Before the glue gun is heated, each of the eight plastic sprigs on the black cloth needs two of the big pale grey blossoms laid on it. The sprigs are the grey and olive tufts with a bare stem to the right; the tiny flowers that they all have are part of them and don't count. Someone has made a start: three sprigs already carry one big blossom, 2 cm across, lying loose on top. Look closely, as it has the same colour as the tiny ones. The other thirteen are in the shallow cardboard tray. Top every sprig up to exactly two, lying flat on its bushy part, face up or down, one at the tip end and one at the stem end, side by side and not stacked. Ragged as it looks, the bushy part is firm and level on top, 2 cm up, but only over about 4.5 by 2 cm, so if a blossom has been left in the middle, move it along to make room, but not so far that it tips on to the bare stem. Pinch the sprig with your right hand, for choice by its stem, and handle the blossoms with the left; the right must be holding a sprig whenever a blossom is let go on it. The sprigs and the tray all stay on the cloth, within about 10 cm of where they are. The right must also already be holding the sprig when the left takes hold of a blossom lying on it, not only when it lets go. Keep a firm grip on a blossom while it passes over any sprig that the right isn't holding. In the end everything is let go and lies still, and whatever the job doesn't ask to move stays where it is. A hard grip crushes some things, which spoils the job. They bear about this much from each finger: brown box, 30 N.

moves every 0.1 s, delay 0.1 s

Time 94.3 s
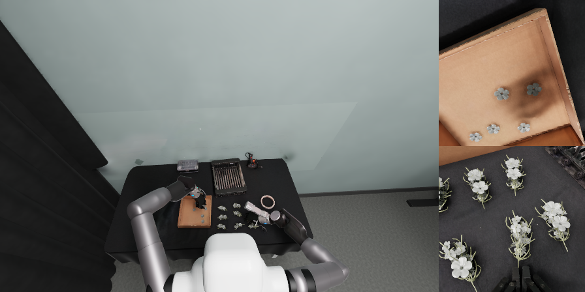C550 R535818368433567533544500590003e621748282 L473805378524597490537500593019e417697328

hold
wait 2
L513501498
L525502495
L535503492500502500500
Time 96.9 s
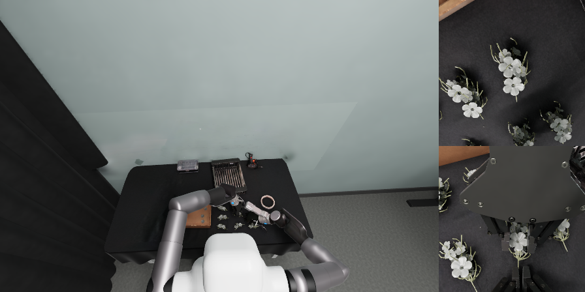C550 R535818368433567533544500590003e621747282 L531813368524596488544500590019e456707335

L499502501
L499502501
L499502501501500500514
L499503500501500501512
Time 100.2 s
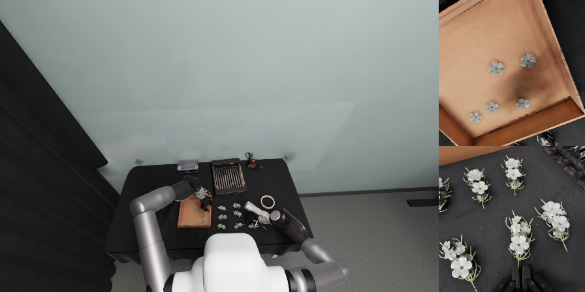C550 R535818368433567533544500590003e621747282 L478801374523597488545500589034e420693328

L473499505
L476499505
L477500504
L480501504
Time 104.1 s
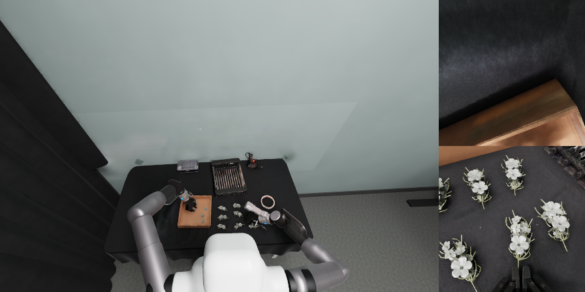C550 R535818368433567533544500590003e621747282 L455819379524597490544499590019e415704327

L502484497499500501494
L510472500500500499494
L517465502501500499494
L521468501501500499504
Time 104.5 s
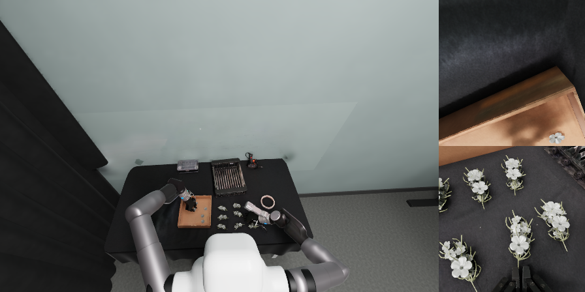C550 R535818368433567533544500590003e621747282 L458811377522597488544501590019e414700327

L521473501
L513484501
L507492502
L503497502
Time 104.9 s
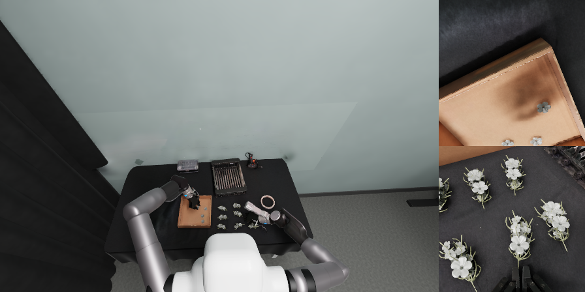C550 R535818368433567533544500590003e621747282 L462805377523597488544501590019e414696326

L502497501
L502497501
L502498502
L501499501
hold
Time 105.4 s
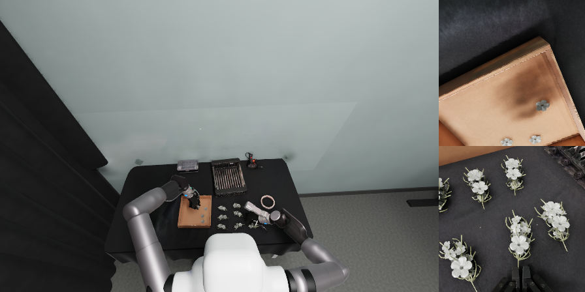C550 R535818368433567533544500590003e621747282 L463805377523597488544500590019e415695327

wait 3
L514501499
L528502497
L538503495
L538504494
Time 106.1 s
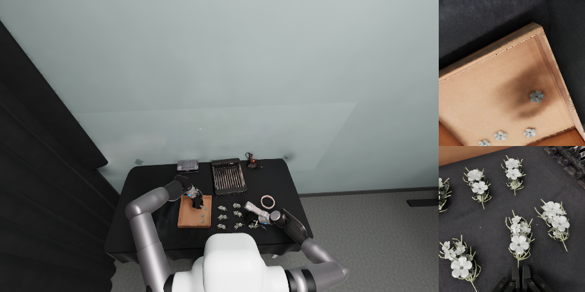C550 R535818368433567533544500590003e621747282 L471805377523597489543500590019e418696328

L538504494
L526503495
L526503495
L531504496
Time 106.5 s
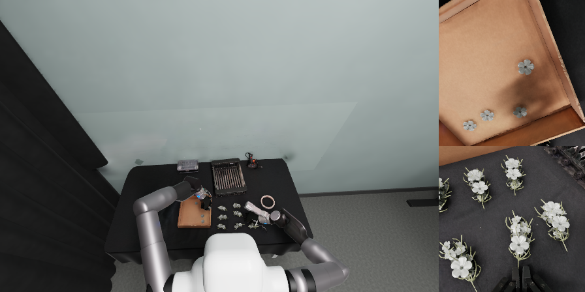C550 R535818368433567533544500590003e621747282 L483806376523597489543500590019e424697331

L539504494
L526503496
L526503497
L531504498
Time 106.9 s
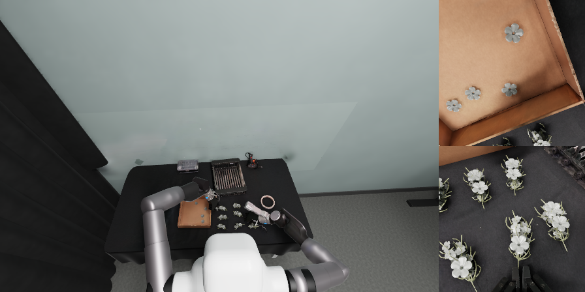C550 R535818368433567533544500590003e621747282 L495807375523597489544500590019e431698333

L539504495
L526503496
L526503496
L531504497
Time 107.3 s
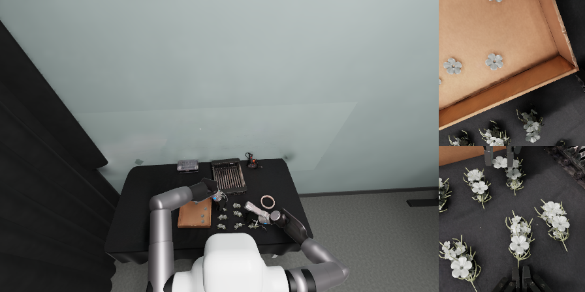C550 R535818368433567533544500590003e621747282 L506808374523597489544500590019e439700335

L539504494
L526504496
L525507496
L529510496
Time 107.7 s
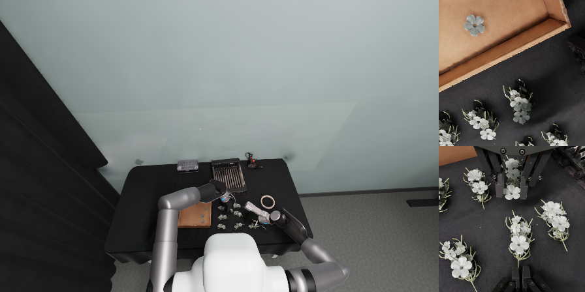C550 R535818368433567533544500590003e621747282 L518809373523597489544500590019e447703335

L523507494
L511508496
L504511499
L503509497
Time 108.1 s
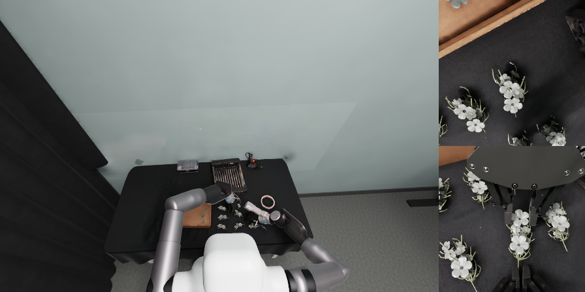C550 R535818368433567533544500590003e621747282 L525812371524596489544500590019e452706335

L501505499
L500502500
L500503500
L500503499500501500514
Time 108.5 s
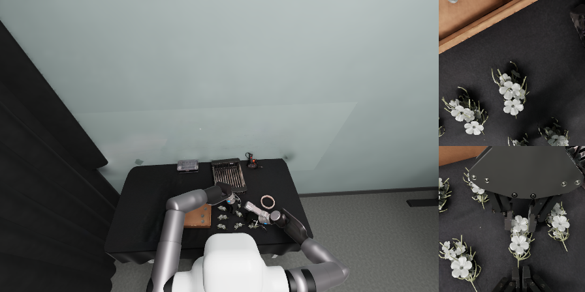C550 R535818368433567533544500590003e621747282 L525813371524596488544500590019e453707335

L499503499500501500511
L499502500500500501508
hold
L499501499
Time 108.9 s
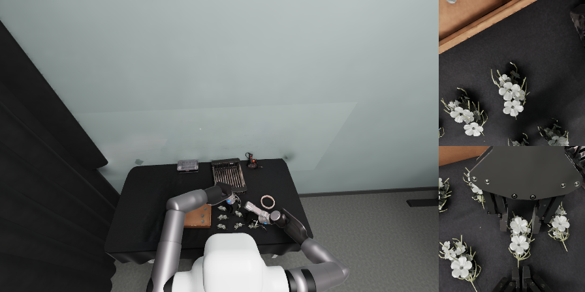C550 R535818368433567533544500590003e621747282 L525813371523597489544500590030e453707335

L499500499
L493489501
L486477504
L474472508
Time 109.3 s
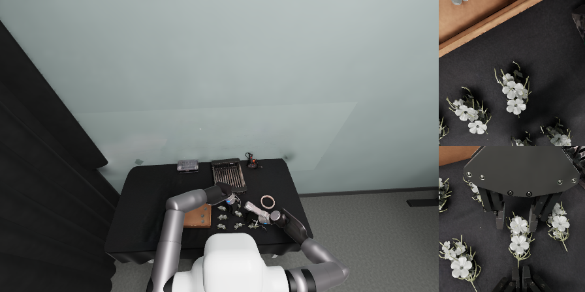C550 R535818368433567533544500590003e621747282 L523810371523597488545501590030e450705335

L466474507
L476485505
L491494503
hold
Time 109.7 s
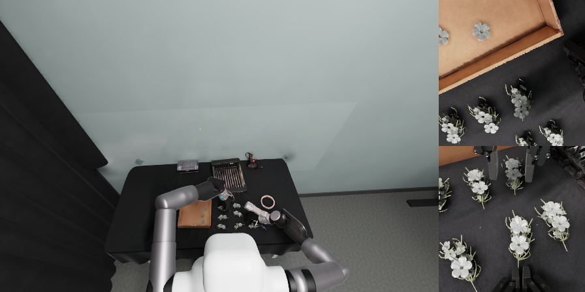C550 R535818368433567533544500590003e621747282 L514803373523597488544500590030e442699335

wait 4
R500500500500500500514 L490499504500493500500
R500500500500500500513 L481499508500485500500
R500499500500500500510 L475498511501481499500
R501498499 L476498510500481499500
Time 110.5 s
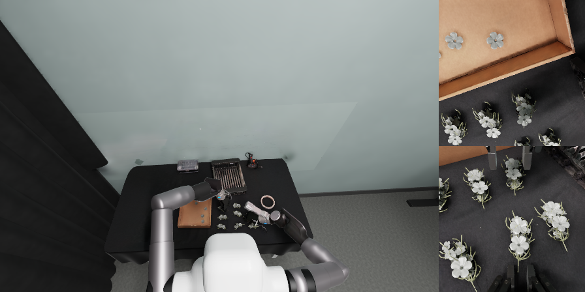C550 R535818368433567533544500590015e622747282 L508803375525597493528500596030e436698334

R502489499500499500500 L475498510500481500500
R504482498499497500500 L476498511500481500500
R504481497500490500500 L476497510500481500500
R504483497501485500500 L476498510500481500500
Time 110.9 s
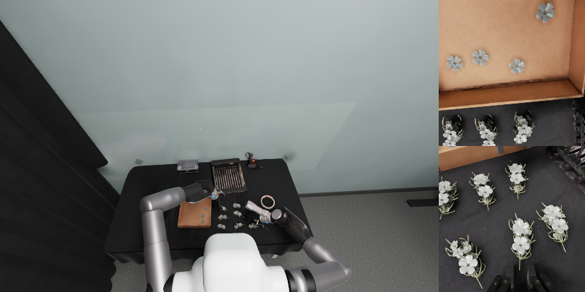C550 R535812366431567527537501593015e623745283 L498803379525597500501500600030e426697331

R505488495501483499500 L476498510500481499500
R505491492501482499500 L476498510500481499500
R505495489500483500500 L475499509500481500500
R504498489500484500500 L476499508499482500500
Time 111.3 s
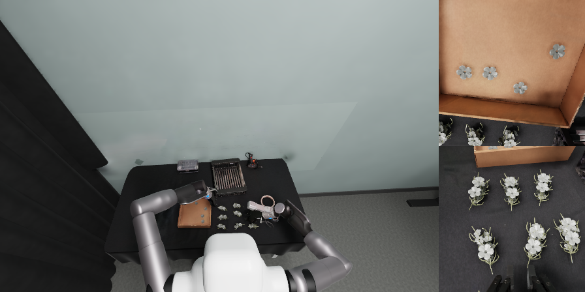C550 R537808362426567509512500599015e623742288 L489802384525597507474499597030e417698328

R502500489500485500500 L476499508499482499500
R501500490500486500500 L475500509500481499500
R501501491500488499500 L475500509500481500500
R500501492501489500500 L476500508499481500500
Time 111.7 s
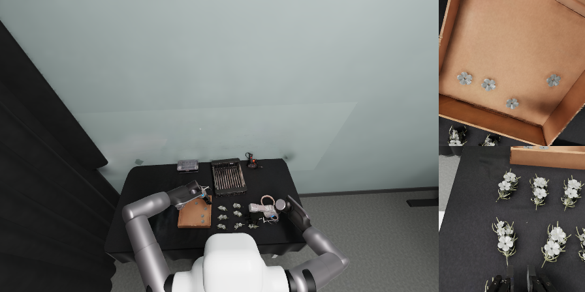C550 R538808357426567494492501600015e622742292 L479801388522597514450499586030e410700324

R500501492501490500500 L478499508499482500500
R501501492500491500500 L478500508500483500500
R500500496500495500500e501492509 L480501507500485500500
Re503490508 L481502505499486499500
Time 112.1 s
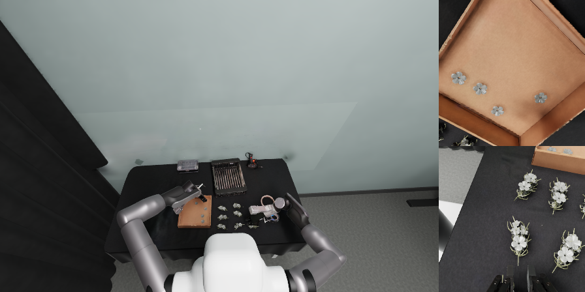C550 R538808354427566485480500598015e621742294 L470800391518597519430499572030e405702321

R502501500 L484503505499490499500e496497497
L485505505500494500500e499493499
L488503505501497502500
L491503503
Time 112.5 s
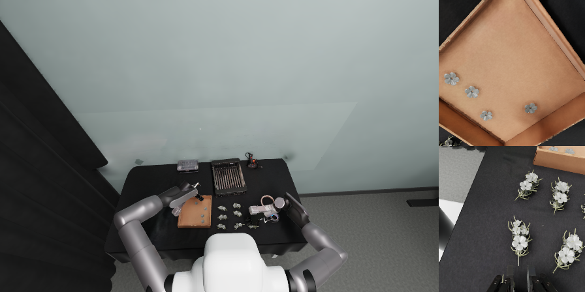C550 R538808354427567485480500598015e621739296 L465802393517597520424500565030e403702320

Re502492505 L492503503
Re502491506 L493503503
R502501500 L493504503
L493505502e502495501
